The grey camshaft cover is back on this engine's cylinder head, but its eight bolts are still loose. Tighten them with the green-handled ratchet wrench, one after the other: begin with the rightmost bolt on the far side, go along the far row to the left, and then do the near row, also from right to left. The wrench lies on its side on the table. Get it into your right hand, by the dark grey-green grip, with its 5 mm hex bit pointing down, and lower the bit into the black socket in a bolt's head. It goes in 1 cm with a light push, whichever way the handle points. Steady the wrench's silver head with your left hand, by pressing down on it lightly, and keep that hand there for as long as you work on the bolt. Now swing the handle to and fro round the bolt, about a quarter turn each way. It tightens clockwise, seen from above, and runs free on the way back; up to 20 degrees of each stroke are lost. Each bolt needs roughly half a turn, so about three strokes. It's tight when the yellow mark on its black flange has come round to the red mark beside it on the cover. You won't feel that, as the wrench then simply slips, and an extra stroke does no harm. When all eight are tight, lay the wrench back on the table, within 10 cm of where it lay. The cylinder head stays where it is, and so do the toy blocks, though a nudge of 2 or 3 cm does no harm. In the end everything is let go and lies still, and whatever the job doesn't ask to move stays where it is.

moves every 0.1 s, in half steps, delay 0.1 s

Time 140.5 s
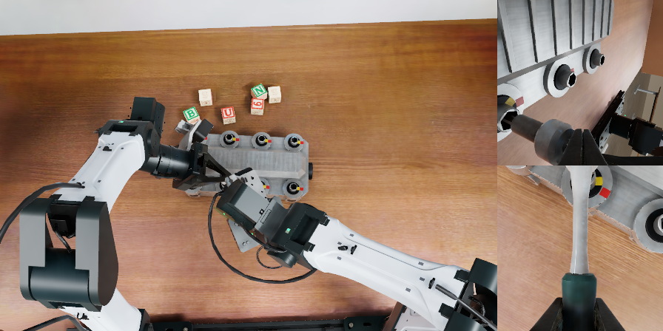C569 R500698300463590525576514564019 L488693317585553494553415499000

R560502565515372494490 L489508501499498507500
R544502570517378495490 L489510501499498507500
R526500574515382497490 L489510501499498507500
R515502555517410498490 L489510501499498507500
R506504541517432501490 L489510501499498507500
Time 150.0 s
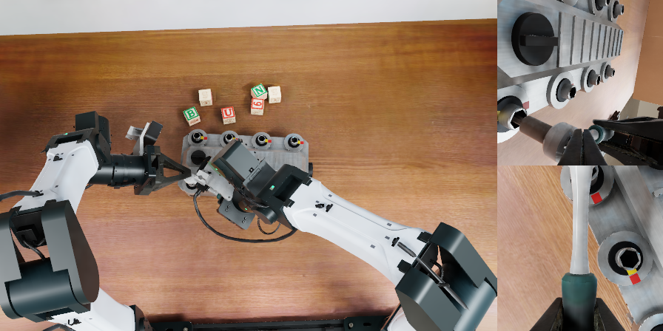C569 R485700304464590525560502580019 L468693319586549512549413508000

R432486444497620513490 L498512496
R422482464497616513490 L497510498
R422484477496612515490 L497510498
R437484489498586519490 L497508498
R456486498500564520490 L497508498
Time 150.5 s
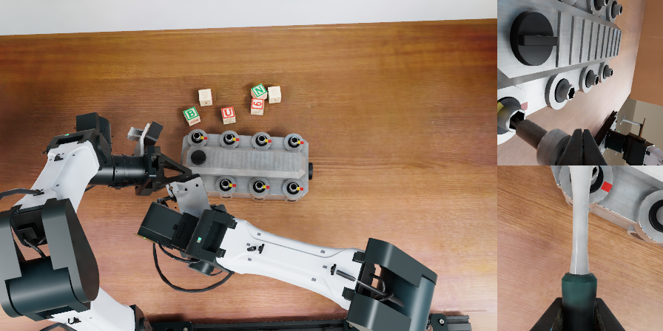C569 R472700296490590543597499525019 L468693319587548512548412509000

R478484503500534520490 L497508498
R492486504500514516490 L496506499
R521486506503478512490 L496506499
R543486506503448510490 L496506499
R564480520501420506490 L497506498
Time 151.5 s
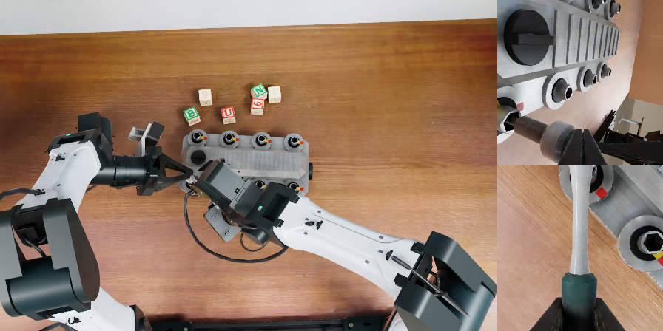C569 R486700304459589518560511579019 L469693319587548512547412509000

R523482574510390503490 L496508499
R511484573512394501490 L494508498
R499484556515420504490 L494508498
R492486539515442507490 L494508498
R492486517513472506490 L494508498
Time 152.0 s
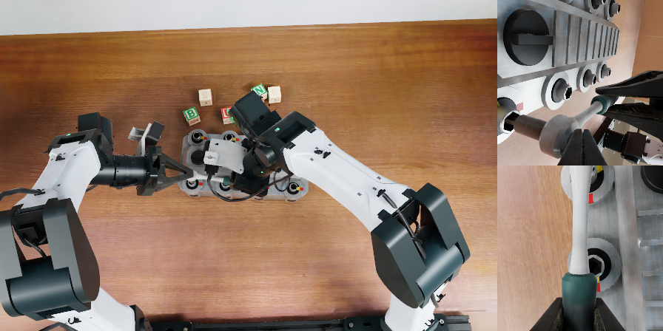C569 R490700317456590492507512599019 L469693319587548512547412509000

R493486505511492506490 L494508498
R492484478508528506490 L494508498
R493484454505556507490 L494508498
R482480432503586502490 L494508498
R471476424499604502490 L494508498
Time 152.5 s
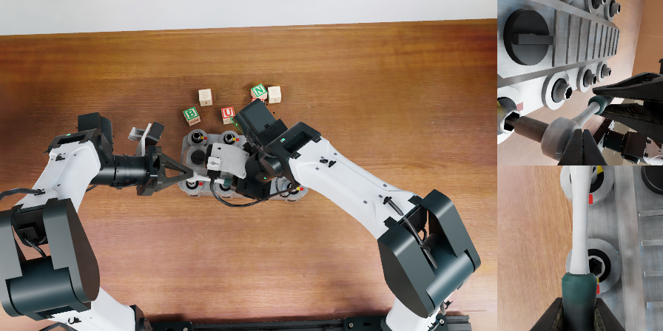C569 R489701312454588505524507597019 L469693319587548512547412509000

R458478424498612503490 L496508499
R449480426496616505490 L496508499
R438482436497620508490 L496508499
R429484444497620510490 L496506499
R422482464496616515490 L496506499
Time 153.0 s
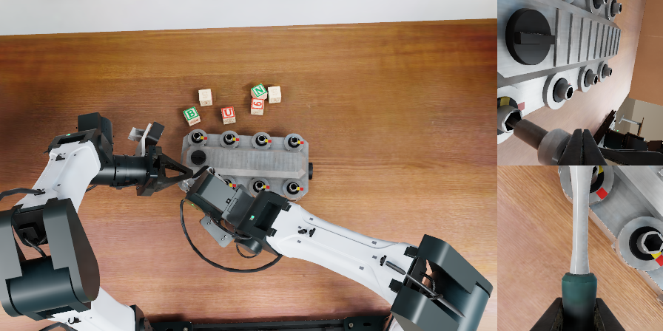C569 R479700298477590537584499555019 L469694318587548512547412509000

R422482477498612516490 L496506499
R439482490498586519490 L496506499
R454484500500564520490 L496506499
R472484503500540520490 L496506499
R482484504500526516490 L496504499
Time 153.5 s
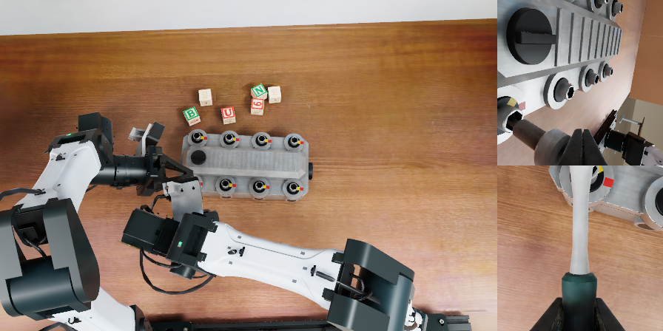C569 R471700295491590543598500519019 L469694318587548512548412509000

R486484504502518514490 L496506499
R489484504501514511490 L496506499
R491484505503512510490 L496506499
R491484505503512510490 L496506499
R493484505501510508490 L494506498
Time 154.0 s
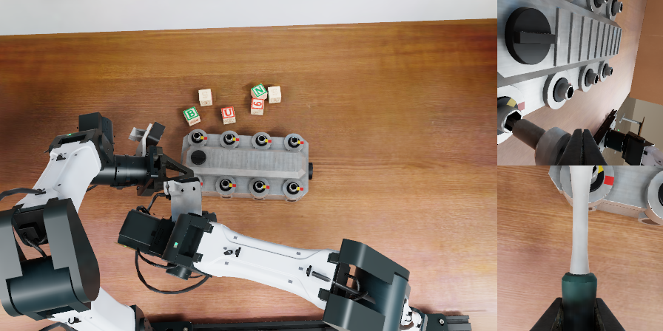C569 R470700295491590543599503514019 L469694318587548511548412509000

R493484505502508507490 L493506499
R496486505503504505490 L493506499
R498486506 L493506499
R498486506 L493506499
R499486504 L493506499
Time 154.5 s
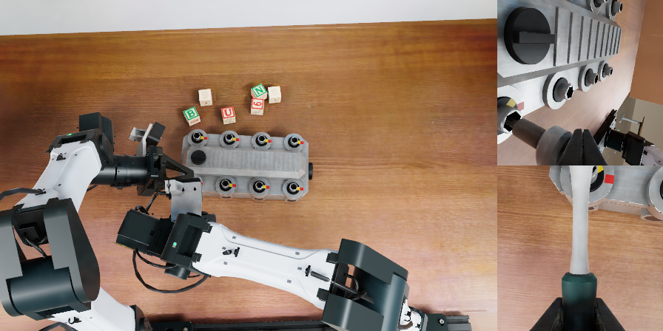C569 R469700295490590542599505511019 L469694318587548511548412509000

R503488505504494501490 L493506499
R509488505503488502490 L494506498
R533490506504460501490 L494506498
R553490506504432501490 L493506499
R569486519504406498490 L493506499
R578486531504390495490 L494506498
R575486544505382494490 L494506498
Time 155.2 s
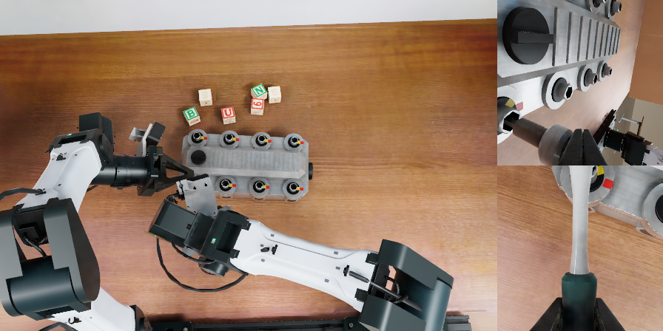C569 R477700297472589535589510545019 L469693318587548511547412509000

R572488554507378495490 L492506497
R559492564510376497490 L492508497
R550494572513376500490 L492508497
R530494575514380501490 L492508497
R515494578514386501490 L492508497
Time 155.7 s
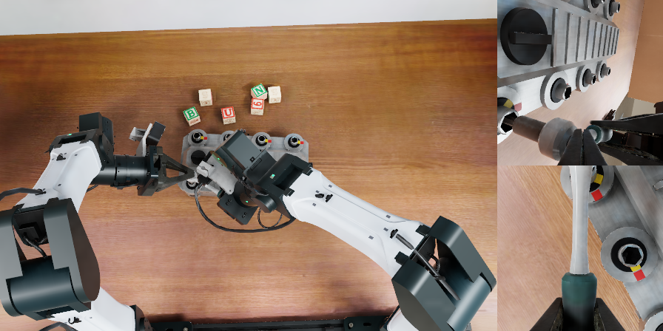C569 R488699309458591504539514591019 L470693318587547512547412509000

R504496559515410504490 L492508497
R495498542517434508490 L492508497
R496498518513464510490 L492508497
R495498503508484509490 L492508497
R493498477505520509490 L492508497
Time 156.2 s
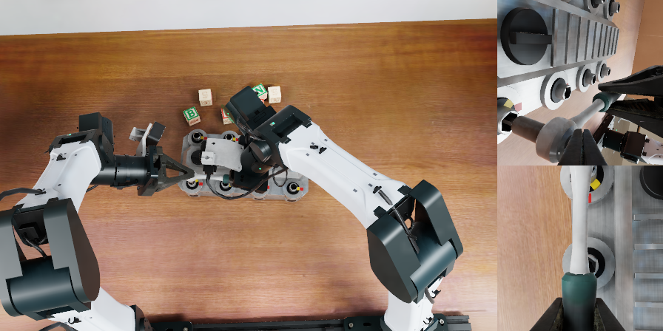C569 R490699316460591493508511599019 L470693318587547512547412509000

R493498454506548512490 L492508497
R484494434504578508490 L492508497
R474490423499596504490 L492508497
R463490425496606505490 L492508497
R453492427497610508490 L492508497
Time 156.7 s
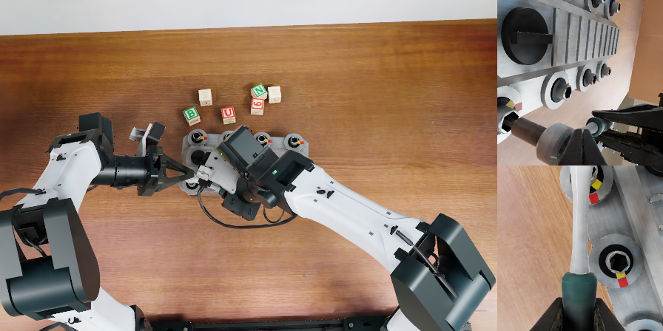C569 R486699306462591518551504586019 L469693318587548511547412509000

R443494437498612509490 L494506498
R435494446500612510490 L494506498
R429494464497608510490 L494506498
R426492477499604512490 L494506498
R443494488499578512490 L494506498
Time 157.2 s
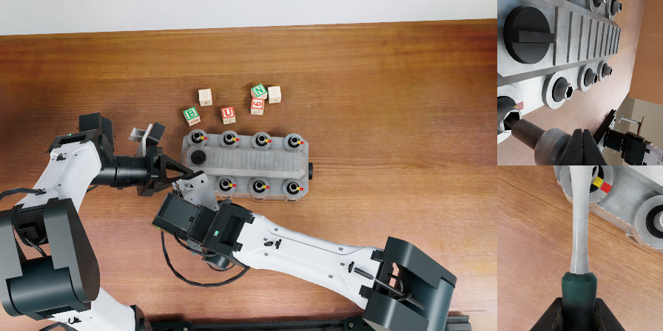C569 R474699296485591539594501534019 L469694318587548511547412509000

R460494496500556513490 L494506498
R477496500501532511490 L494504498
R488496503502516507490 L494506498
R493496502503508505490 L493506499
R496496502 L494506498
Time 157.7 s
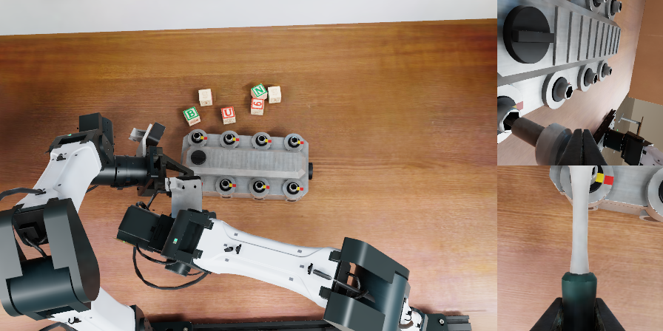C569 R469699295490591541599505512019 L469694318587548511547412509000

R498496503 L493506499
L494506498
L494506498
L494506498
R502498501503498500490 L491498498
R503498502504496498490 L488490499
R510492503504488498490 L480462500
R518488504504480498490 L470436502
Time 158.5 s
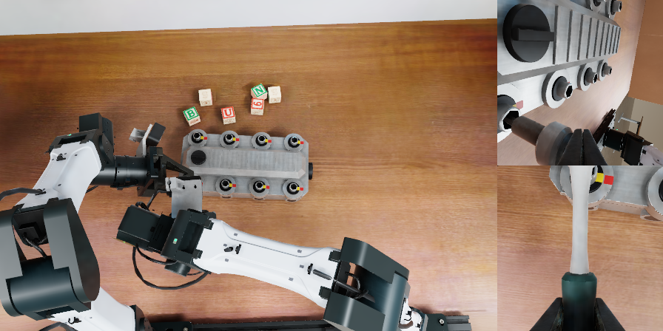C569 R469699295490591541599506511019 L469693317587549509548413513000

R526464505504472498490 L464412513510500503500
R528438504503466500490 L469390524521498499500
R523418506502468501490 L481390531527498491500
R519410508502472501490 L489398530529498489500
R511430509501478508490 L501414528528498487540
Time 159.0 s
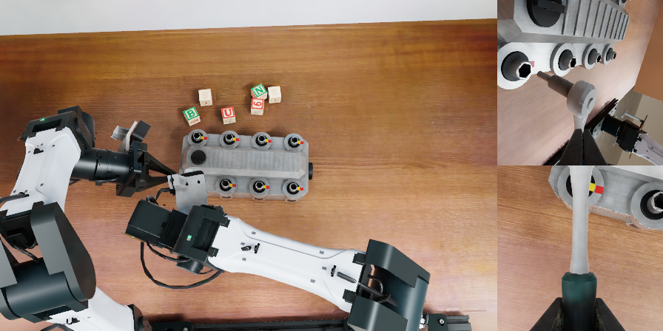C569 R475692296489591540597502523019 L462685315583556504555418518000

R503444512501482518490 L511426529527498485540
R524454524497490539490 L536434536523496480524
R550466534492494552490 L558434543521494476500
R577476541485498562490 L584430551519492469500
R580478540482496568490 L608426547511492460500
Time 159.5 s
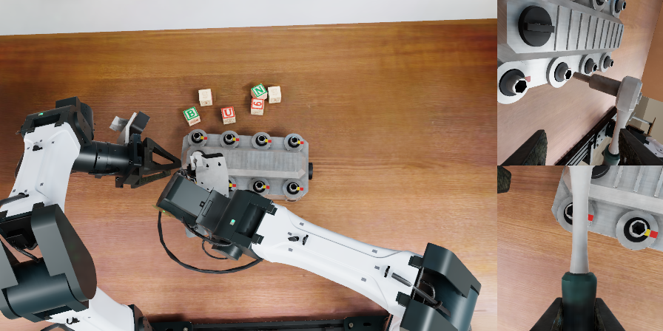C569 R481686304466585540594528519019 L465685321582557509556418510041

R578480533480494574490 L619424540502492456500
R571480526478490577490 L619422533494492452500
R570480522477486578490 L619422527490494451500
R565476518478486582490 L618422519486496450500
R560472514479484585490 L617424513483500451500
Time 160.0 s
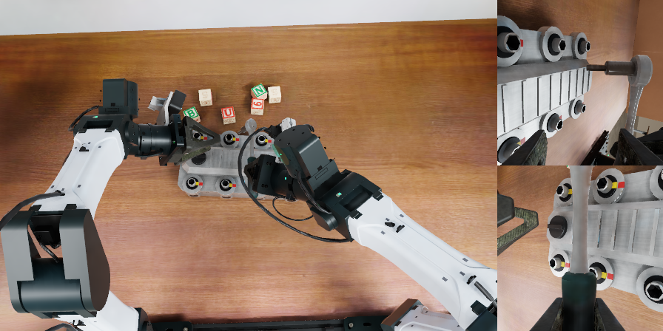C569 R502684320434563541570571502019 L485685334587546519546411505041

R558466510479484585490 L615428506479502453500
R551464507480484584490 L606436502475506457500
R543470506479484578490 L596452497471508462500
R524494489475480557490 L570468489472510471500
R510508475475480539490 L546474480475512477500
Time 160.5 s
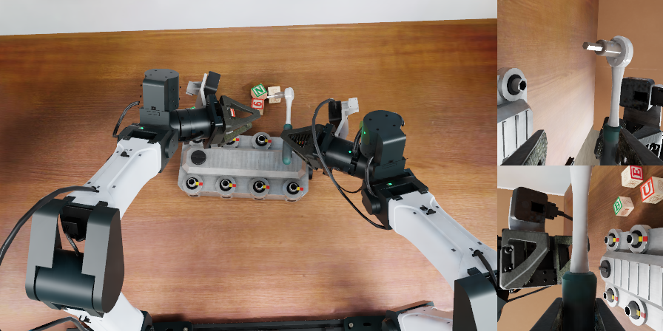C569 R515677332414525544525597495019 L504679342593530523529405508041

R496504466485480522490 L529472477482514484500
R495500471494482511490 L521468476493514487500
R497502475501484506490 L520464475498516486500
R499502479505486504490 L520464475500518487500
R499504479506488502490 L518464474500518487500
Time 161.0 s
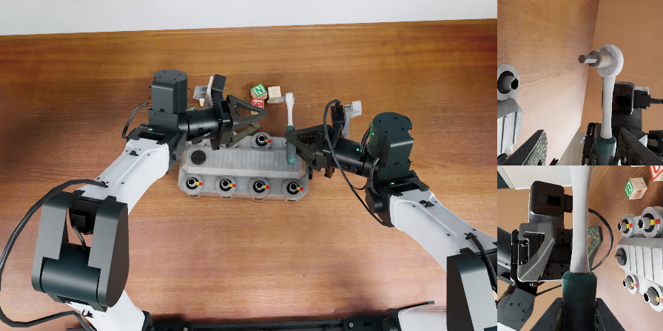C569 R515677330410521539516598486019 L505680342593530523527405516041

R499502482507488501490 L518464474501518488500
R498502483507490501490 L518464474501518488500
R499500489507492501490 L515466478501516488500
R499502492506496499490 L510468485503512490500
R500502497 L506470492503510492500
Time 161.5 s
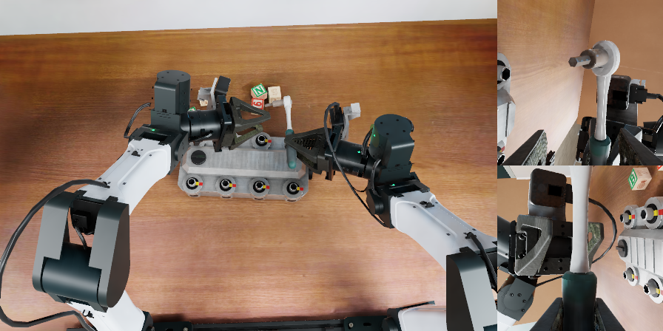C569 R514677328408519535516598489019 L507679340595527518525404516041

L504476495505506494500
L503480500507502498500
L499488502
L499490502
L500490503
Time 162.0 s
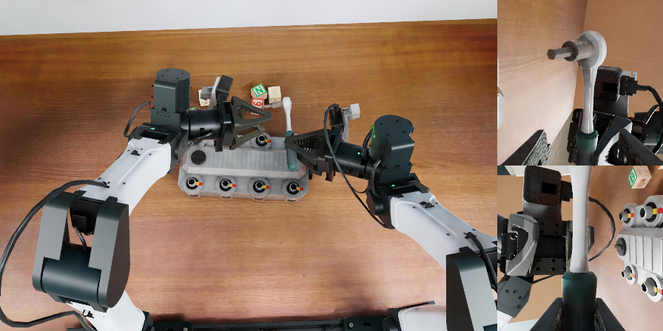C569 R514677328408519535517598490019 L507677339596525515523404515041

L500492503
L500496503
hold
hold
hold
hold
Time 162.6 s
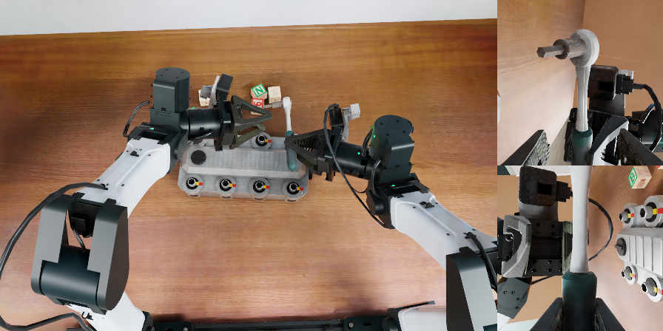C569 R514677328408519535517598490019 L507676339596525516523404514041

L505502504
L510502503501502498500
L528506504
L543514503500504497500
L552526505494504498500
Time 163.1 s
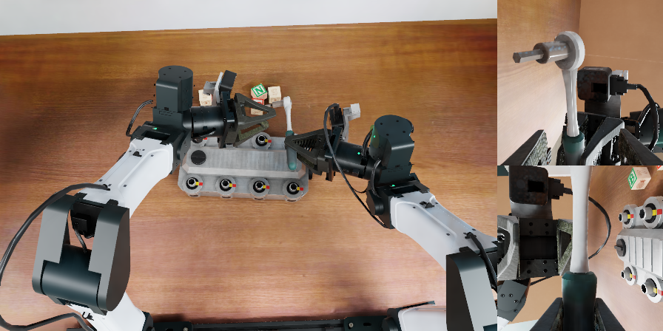C569 R515677328408519535517598490019 L512672339596521515521402505041

L553544506486504499500
L538552510482502501500
L525550510483500502500
L513544506485500503500
R498498496 L512540501486500502500
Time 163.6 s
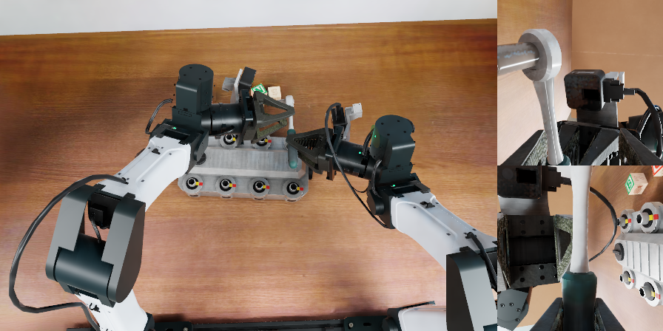C569 R515678329409520537517598489019 L518673340597520514520402505041

R498498493 L510538500486500502500
R496498492 L510540500486500502500
R496498492 L508542499485500503500
R495498491 L508542499488500503500
R495498493 L507536498488500503500
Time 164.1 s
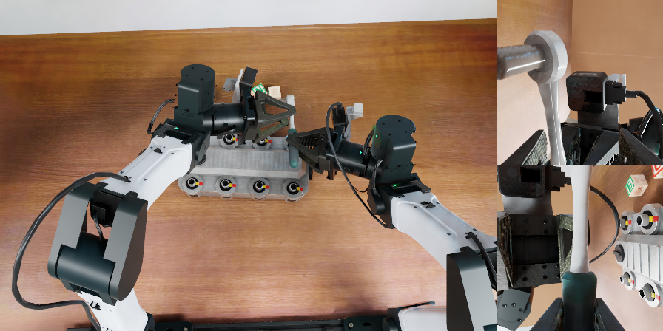C569 R515677329408519536516598490019 L520676340597521512520402508041

L496522502493498502500
L492510504
L493506502
L494506501
L496506499
L497506498
L498506499
L498506499
L498506499
L498506499497500500460
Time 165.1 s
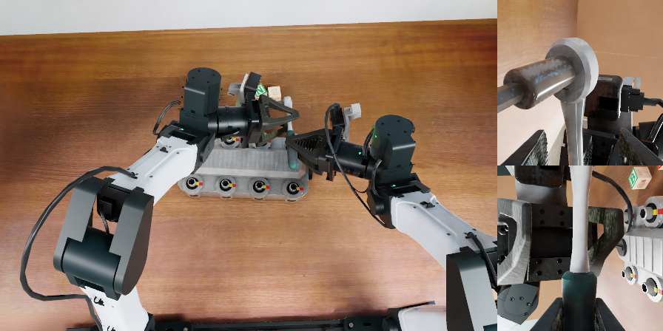C569 R515677328408519535516598490019 L520678340597522512521403510041

L498506499497500500460
L498504499497500500484
L500500497500502500489
L500500497500502500489
L500500497500502500489
R500500500500500500535
R500500500500500500535
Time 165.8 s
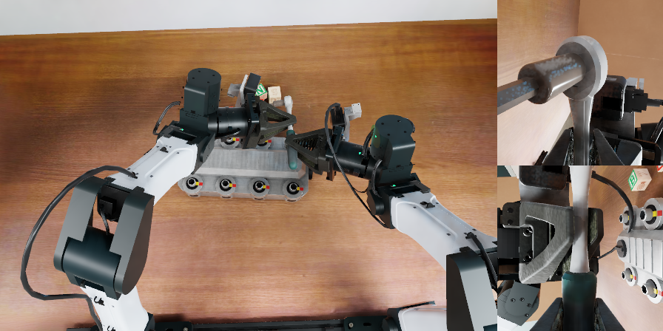C569 R515677328408519535516598490028 L520678340597523512521403511011

R500500500500500500525
L500492500
L500492500
L500492500
R501500498 L500492500
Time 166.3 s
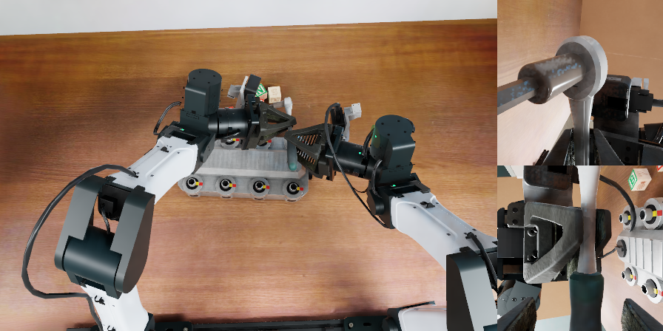C569 R515677328408519535516598490053 L520679340597523512522403512011

R504500498 L500492500
R515496494500500490500 L500492500
R526492487499500482500 L500494500
R531466489513498457500 L499494502
R538440500528496435500 L499494502
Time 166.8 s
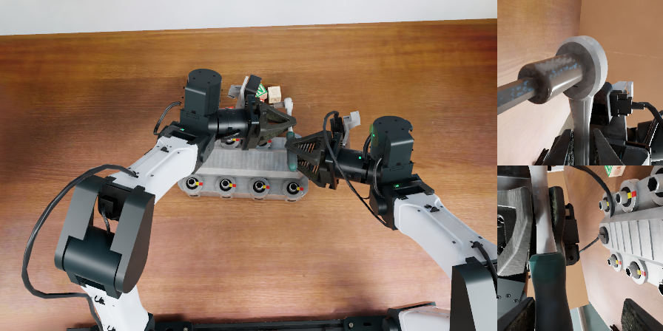C569 R518680322412538529531591474053 L520679340597523511521403511011

R531428512543490417500 L499494502
R524434521549486406500 L499494502
R507456526545486398500 L499494502
R504472531539488393500 L499494502
R502492537530494391500 L499494502
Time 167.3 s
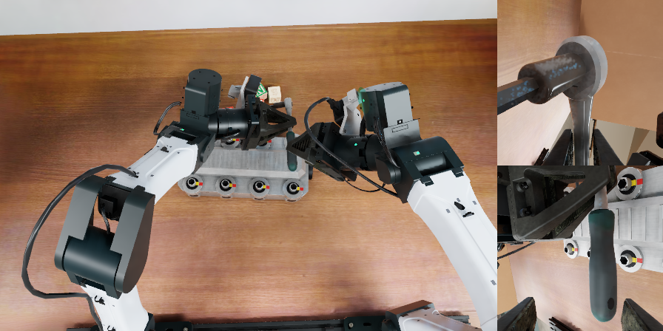C569 R518668319439574528575565493053 L520679340597523511521403511011

R505506539527498389500 L499496502
R509508540525502395500 L500496500
R510504539526502403500 L500496500
R515500540523504429500 L500496500
R517500536518506451500 L500496500
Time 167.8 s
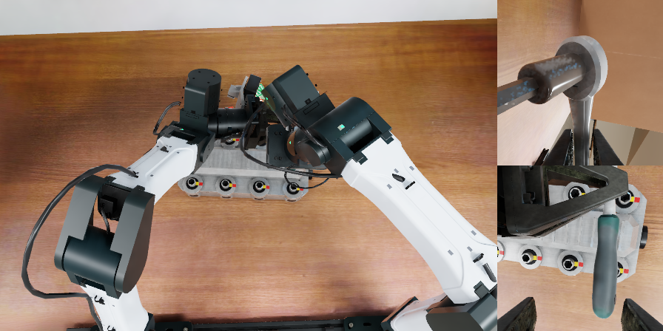C569 R514668320490594532599508506053 L520679340597523511521403511011

R519498530515508471500 L500496500
R513498523511506483500 L500496500
R509502515506506489500 L500496500
R506504512502504494500 L500496500
R503506510501504496500 L500496500
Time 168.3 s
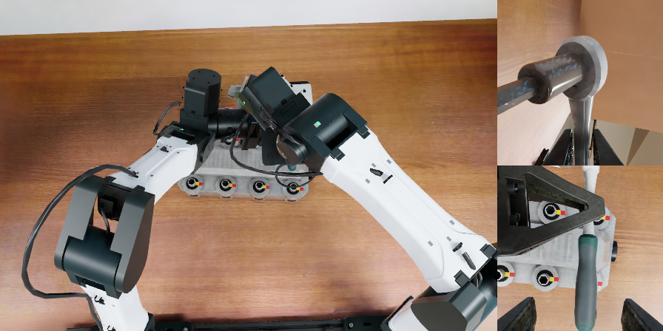C569 R516667323501593538600498504053 L520679340597523511521403511011

R503506510 L500496500
R501506508 L500496500
R501504506
hold
hold
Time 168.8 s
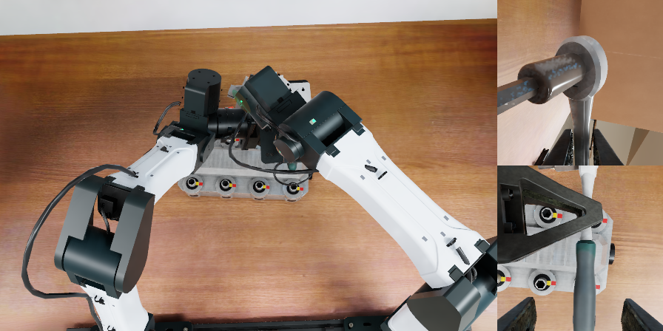C569 R517668324503592538600496503053 L520679340597523511521403511011

hold
hold
hold
R502504501
R502508501
R503520505
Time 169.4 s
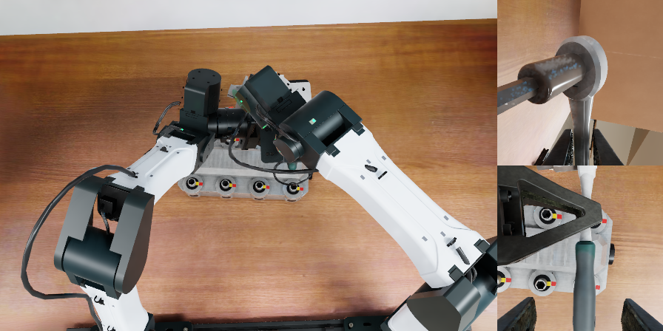C569 R517668324503592538600496503053 L520679340597522512521403511011

R504534508
R507550508
R512558507497500495500
R515556507
R517554508
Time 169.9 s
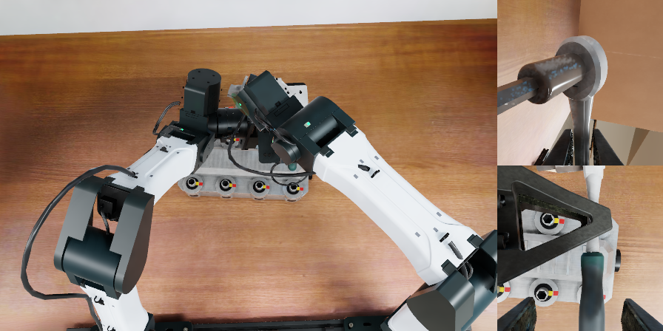C569 R516674327502592539600497502053 L520679340597522512521403511011

R516546505
R516536502
R513526500
R511522499
R511520499
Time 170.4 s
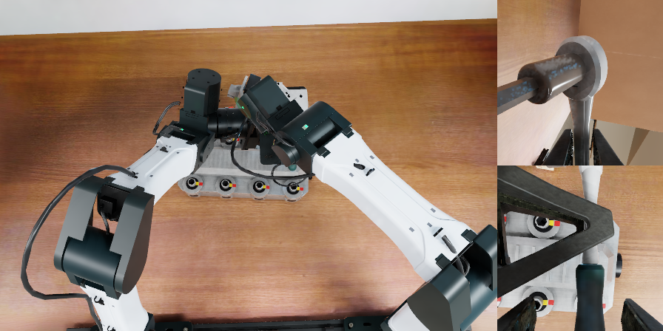C569 R516678327503592539600496502053 L520679340597522512521403511011

R511518499
R510518497
R510518497
R508514499
R504508501
hold
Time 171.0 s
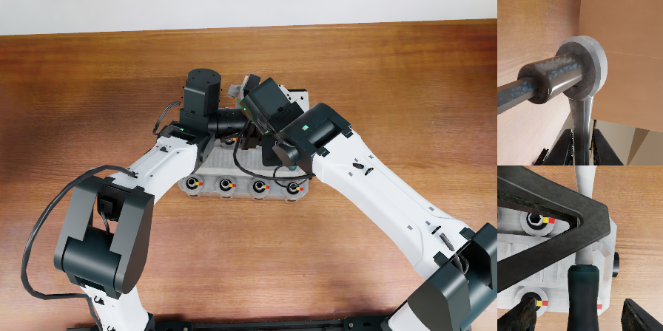C569 R518680327504592538600495502053 L520679340597522512521403511011

hold
hold
R500496500502502501473
R501492498502502501473
R501492498502502501461
